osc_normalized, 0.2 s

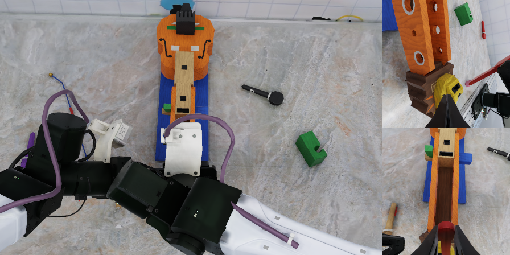R 273 8 188, 73 0 -69, 3 -100 4, 15. L 263 67 146, 21 -82 -53, -26 -57 78, 0. Camera 1 8 841, 47 -2 -88, 1 -100 2

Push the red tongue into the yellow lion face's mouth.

[-0.033, -0.008, -0.061, -0.016, 0.012, 0.013, 1.00, -0.003, 0.000, 0.000, -0.004, -0.003, 0.002, 1.00]
